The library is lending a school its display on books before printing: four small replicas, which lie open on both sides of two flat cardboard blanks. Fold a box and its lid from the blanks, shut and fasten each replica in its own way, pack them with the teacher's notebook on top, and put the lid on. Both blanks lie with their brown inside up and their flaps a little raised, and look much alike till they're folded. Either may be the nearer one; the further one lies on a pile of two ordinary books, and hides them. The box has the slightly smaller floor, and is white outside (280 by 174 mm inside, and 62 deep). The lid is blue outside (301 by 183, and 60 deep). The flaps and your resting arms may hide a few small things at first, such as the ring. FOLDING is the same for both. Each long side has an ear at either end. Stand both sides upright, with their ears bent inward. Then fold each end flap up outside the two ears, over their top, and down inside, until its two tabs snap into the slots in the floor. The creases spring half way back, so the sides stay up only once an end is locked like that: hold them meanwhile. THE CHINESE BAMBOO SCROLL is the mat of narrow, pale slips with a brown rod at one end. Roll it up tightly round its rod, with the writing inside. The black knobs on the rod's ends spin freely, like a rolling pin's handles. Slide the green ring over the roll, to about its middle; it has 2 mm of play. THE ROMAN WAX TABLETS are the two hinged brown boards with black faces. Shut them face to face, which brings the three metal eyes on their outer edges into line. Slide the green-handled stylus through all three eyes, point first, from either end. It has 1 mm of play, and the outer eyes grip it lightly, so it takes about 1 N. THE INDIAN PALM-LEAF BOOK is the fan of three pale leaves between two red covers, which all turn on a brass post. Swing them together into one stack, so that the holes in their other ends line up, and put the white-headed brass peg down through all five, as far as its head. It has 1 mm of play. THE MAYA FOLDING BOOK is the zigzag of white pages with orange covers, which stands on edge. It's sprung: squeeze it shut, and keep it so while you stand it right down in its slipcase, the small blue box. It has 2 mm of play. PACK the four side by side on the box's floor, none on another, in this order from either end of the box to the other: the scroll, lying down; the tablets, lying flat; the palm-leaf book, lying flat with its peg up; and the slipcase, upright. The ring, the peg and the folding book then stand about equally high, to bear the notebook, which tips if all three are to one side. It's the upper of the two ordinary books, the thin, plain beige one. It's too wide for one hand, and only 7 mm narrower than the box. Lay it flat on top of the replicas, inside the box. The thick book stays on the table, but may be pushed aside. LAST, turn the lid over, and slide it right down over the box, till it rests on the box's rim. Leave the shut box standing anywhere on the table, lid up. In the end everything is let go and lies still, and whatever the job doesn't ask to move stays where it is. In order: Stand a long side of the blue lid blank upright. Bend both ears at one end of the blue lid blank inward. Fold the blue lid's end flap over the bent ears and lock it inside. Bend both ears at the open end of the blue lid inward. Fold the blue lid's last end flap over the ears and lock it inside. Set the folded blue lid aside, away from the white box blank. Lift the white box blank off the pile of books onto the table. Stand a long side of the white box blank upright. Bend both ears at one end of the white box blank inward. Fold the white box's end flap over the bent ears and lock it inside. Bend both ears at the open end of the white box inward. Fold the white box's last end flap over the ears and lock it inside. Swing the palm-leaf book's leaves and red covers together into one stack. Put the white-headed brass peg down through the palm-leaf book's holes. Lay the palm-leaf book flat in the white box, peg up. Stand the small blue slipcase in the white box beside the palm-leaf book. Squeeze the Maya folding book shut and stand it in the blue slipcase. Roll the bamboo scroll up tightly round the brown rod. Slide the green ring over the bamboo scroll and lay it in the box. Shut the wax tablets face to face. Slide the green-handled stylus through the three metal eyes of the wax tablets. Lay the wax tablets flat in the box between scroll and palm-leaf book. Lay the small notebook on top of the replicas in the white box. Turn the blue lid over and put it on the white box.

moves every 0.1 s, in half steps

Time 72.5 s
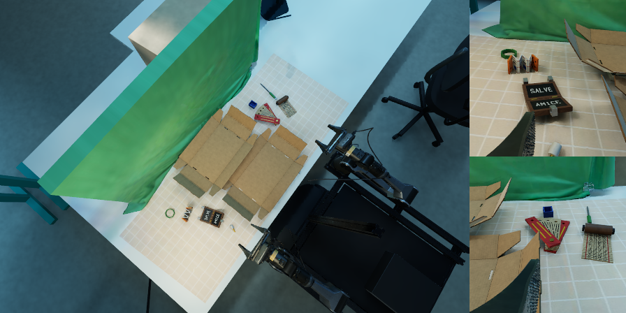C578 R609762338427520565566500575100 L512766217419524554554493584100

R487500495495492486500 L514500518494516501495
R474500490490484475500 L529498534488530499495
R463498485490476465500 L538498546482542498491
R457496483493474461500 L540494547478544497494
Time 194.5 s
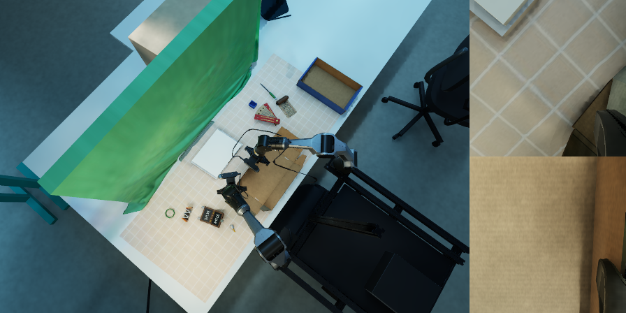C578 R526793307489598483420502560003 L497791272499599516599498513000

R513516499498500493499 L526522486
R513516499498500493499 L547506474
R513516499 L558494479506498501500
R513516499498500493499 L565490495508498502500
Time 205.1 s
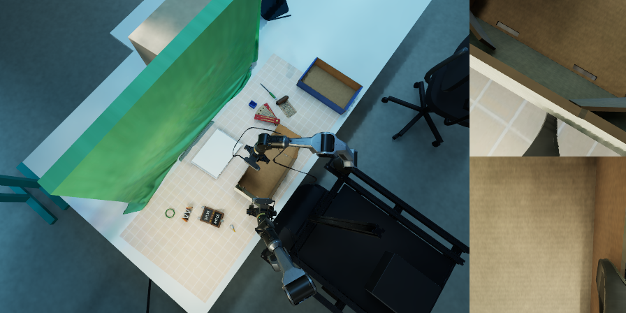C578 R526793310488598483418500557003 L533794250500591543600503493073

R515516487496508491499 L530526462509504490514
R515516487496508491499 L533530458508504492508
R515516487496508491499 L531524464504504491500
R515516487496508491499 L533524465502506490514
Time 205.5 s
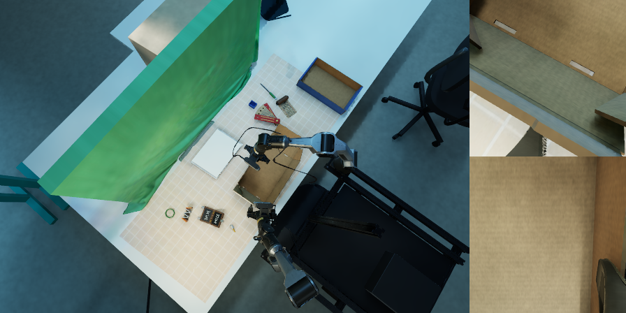C578 R526793310488598483418500557003 L533795249499587550600505493087

R515516487496508491499 L535524465500506490514
R515516487496510491499 L539526464500508490508
R515516487496508491499 L541526465500508490500
R515516487496508491499 L543526465500508490500
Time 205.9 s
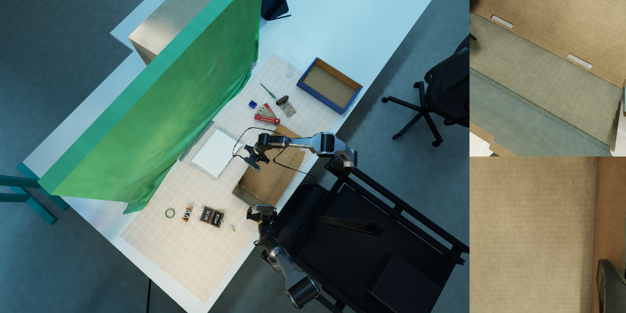C578 R526793310488598483418500557003 L534797247499585552599507492097

R515514487496508491499 L540522469501508488500
R515516487496508491499 L537518474499508487500
R515516487496508491499 L536514478499506487500
R515516487496508491499 L538514480497506487500
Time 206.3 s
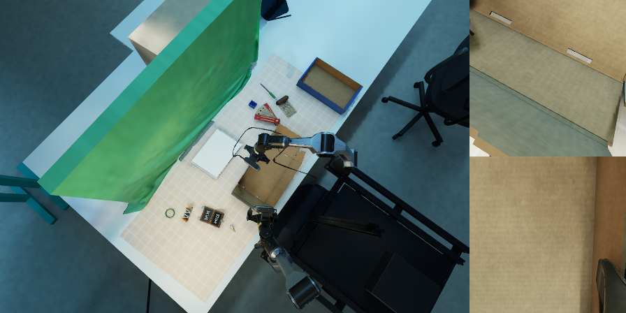C578 R526793310488598483418500557003 L534798246498584554599508491097

R515516487496508491499 L538514478497506487500
R515516487496508491499 L536514478497506487500
R515516487496508491499 L533512483497506487500
R515516487496508491499 L525506492498504489500
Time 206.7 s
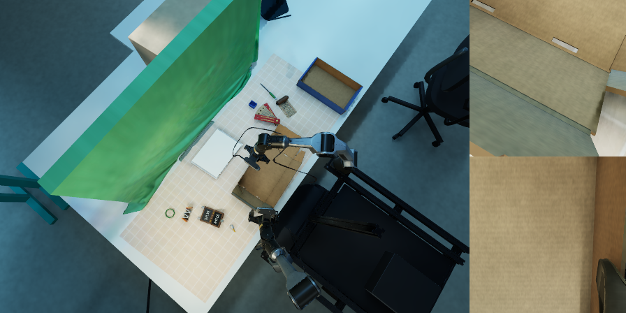C578 R526793310488598483418500557003 L537799243502585552599504489097

R515516487496508491499 L515502497499502494500
R515516487496508491499 L507502498
R515516487496508491499
R515516487496508491499
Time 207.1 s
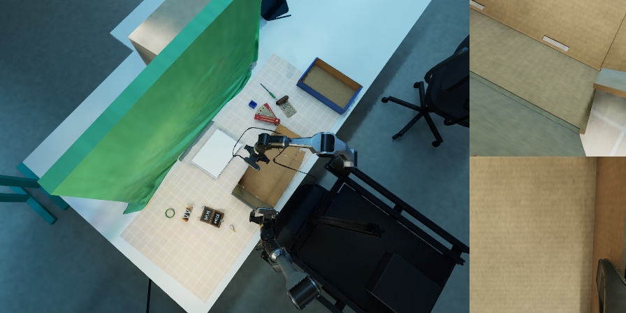C578 R526793310488598483418500557003 L539799243504585552599502489097

R515516487496508491499
R515516487496508491499
R515516487496508491499 L510502509500496498500
R515516487496508491499 L521504515499492496500
R515516487496508491499 L523502524498484500500
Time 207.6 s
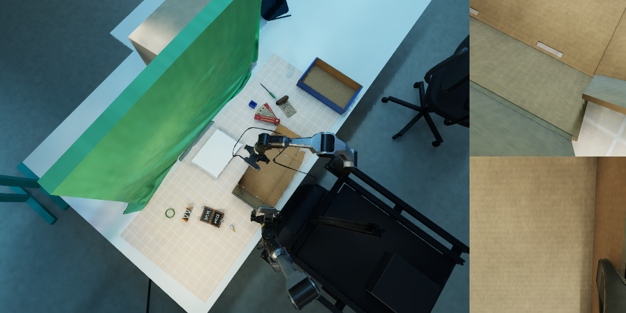C578 R526793310488598483418500557003 L541799245504585553600501491098

R515516487496508491499 L522500530498478501500
R515516487496508491499 L511498529498474501500
R515516487496508491499 L502492527495478505500
R515516487496508491499 L496488526495484503500
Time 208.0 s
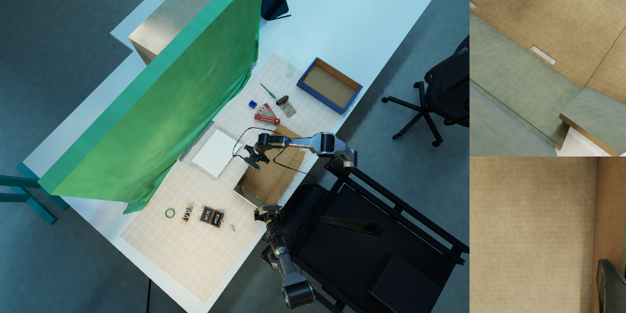C578 R526793310488598483418500557003 L544799247499586551600499504098

R515516487496508491499 L494486525495486503500
R515516487496508491499 L492486525494486507500
R515516487496508491499 L486478534492488506486
R515516487496508491499 L482472541490488506486
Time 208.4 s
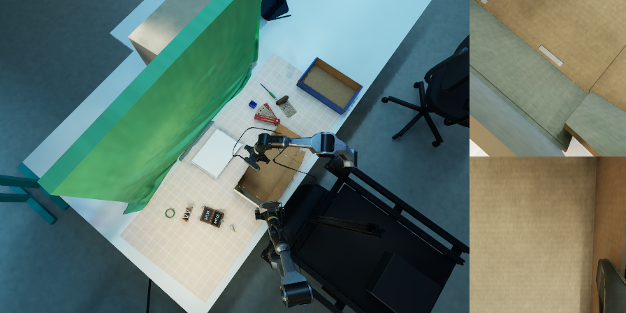C578 R526793310488598483418500557003 L543798248494590544599501512089

R515516487496508491499 L479468546490492506480
R515516487496508491499 L477464552495494505486
R517516488496508491499 L479464555495500511484
R518516486496506489499 L481464555496506518490
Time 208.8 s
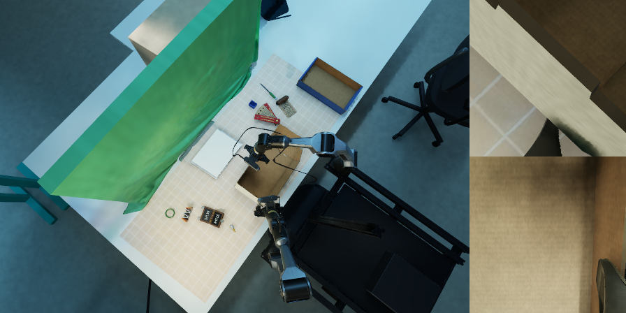C578 R525793310487598484419499558003 L540795251490594533599505514066

R518516486496506489499 L483466554494516525500
R520516486496504489499 L486470548491522531500
R518516486496504491499 L490476541496518524500
R518516486496504489499 L494482535503512513500
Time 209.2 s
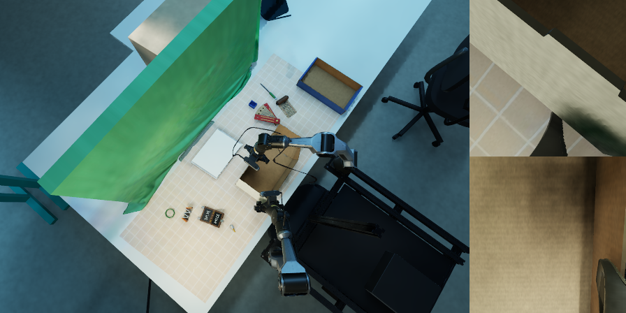C578 R525793310487598484419499559003 L538793254481595526598519505064

R520516486496504489499 L498486533509506506500
R520516486496504489499 L501486531510504502500
R518516486496504489499 L501486531510504502500
R518516486496504489499 L501486531510504502500
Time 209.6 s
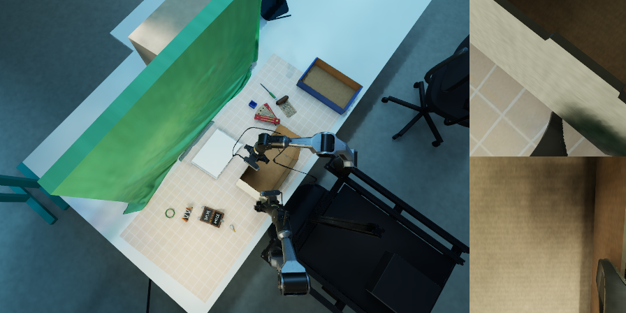C578 R525793310487598484419499559003 L538793254480594526598520504064

R518516486496504489499 L501488529510504502500
R518514486496504491499 L502490525508504500500
R518516486496504491499 L502494519506502499500
R518516486496504491499 L503494515506502499500
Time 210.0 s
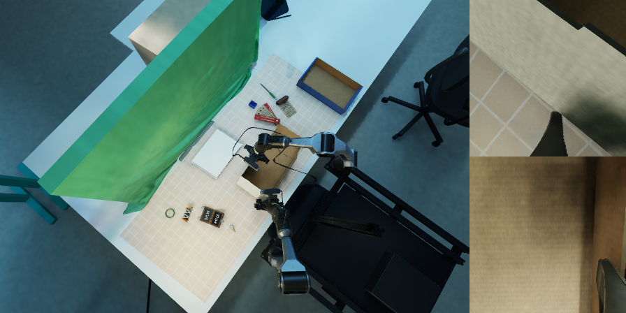C578 R525793310487598484419499559003 L537792257479594528598521504064

R520516486496504489499 L502496509
R518514486496504489499
R520516486496504489499
R518516486494504490499 L494494507497506514505
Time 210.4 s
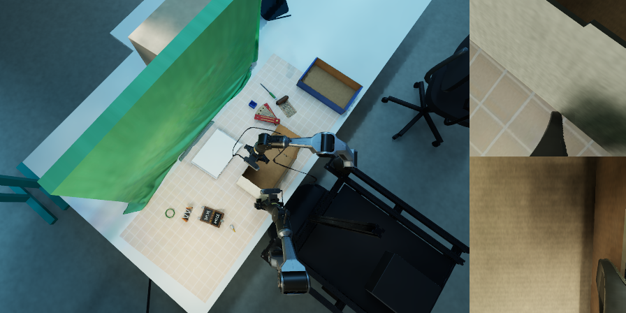C578 R525793310487598484419499559003 L537792257479593529598521504064

R515516487492506490499 L489490512491514529505
R517516488492506490499 L488486514488518540508
R517516488492506490499 L490480514487522546505
R516516485492504490499 L495480519488528542500
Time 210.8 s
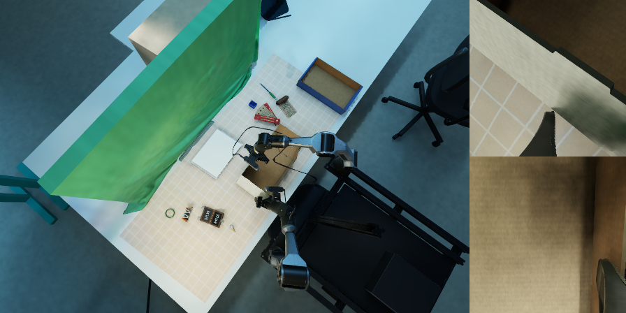C578 R525793310487598483420499560003 L536791258464590524592539494073

R516516485492504490499 L501480523487536536500
R516516483492504490499 L504484526487542528500
R516514483492502490499 L509486529486550523500
R517516481494502490499 L512492528483552521495
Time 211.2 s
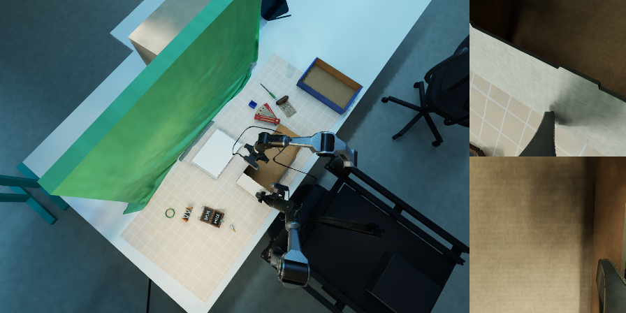C578 R525793311487598483420499560003 L537788262457586528582550472072

R517516481494502490499 L508502518479548518495
R514514483494504490499 L503510505472542512495
R517516481492502490499 L500516498470538505500
R517516481492502490499 L498516491472526504500
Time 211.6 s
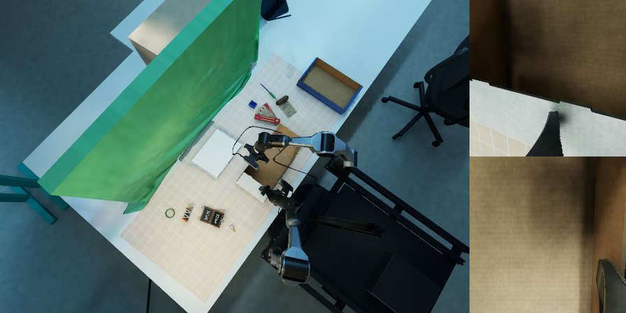C578 R525793311487598483420499560003 L540788267462587531569549447067

R517516481494502490499 L494522482472514495500
R516516483494502490499 L491526477469508491500
R517516481492502490499 L490530473466506486500
R517516481492502490499 L491526471471502491500
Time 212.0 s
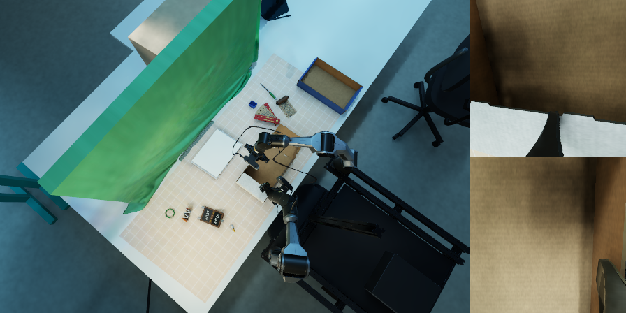C578 R525793311487598483420499560003 L540790269470592526567540437067

R517516481494502490499 L491522469478498497500
R515516481494502490499 L489518467484496500500
R517516481494502490499 L489516467485494503500
R517516481492502490499 L489516467485494503500
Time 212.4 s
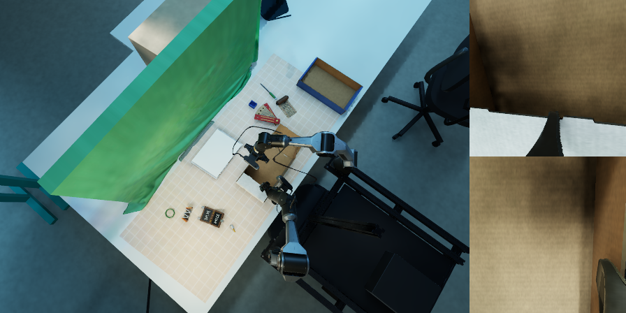C578 R525793311487598483420499560003 L541791269472593525566537435067

R517516481492502490499 L489516467485494503500
R517516481494502490499 L489516469485494503500
R517514481494502490499 L490514473487496501500
R517516481494502490499 L492510475489496502500
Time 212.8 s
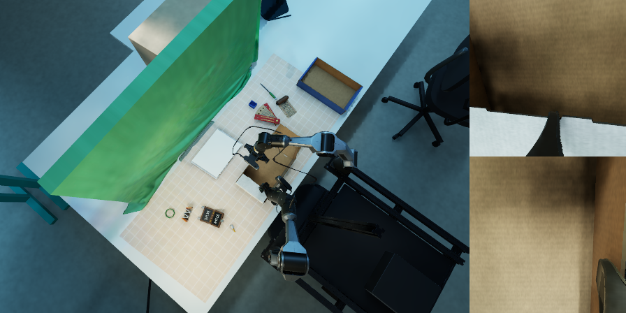C578 R525793311487598483420499560003 L540792267471593521567535435067

R517516481492502490499 L496506483494498501500
R517516481492502490499 L499504487
R517516481494502490499 L501504494
R517514481494502490499 L501502496
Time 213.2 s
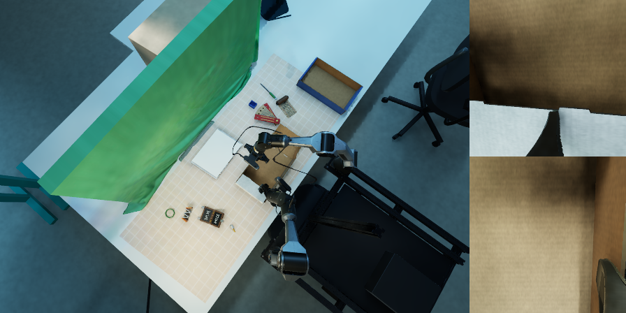C578 R525793311487598483420499560003 L539792265470594519567534434067

R517516481494502490499
R517516481492502490499
R517516481492502490499
R517516481494502490499
R517516481494502490499 L501500494492514500511
